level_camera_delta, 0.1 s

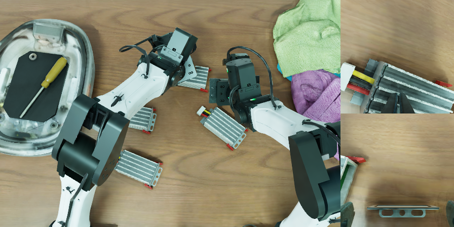R 174 873 394, -4 78 63, 100 0 6, 87. L 35 859 431, 20 86 46, 91 -34 23, 3. Camera 906, 1 94 33, 100 -1 0

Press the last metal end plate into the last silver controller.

R502502504500501500501 L499510498497500501501
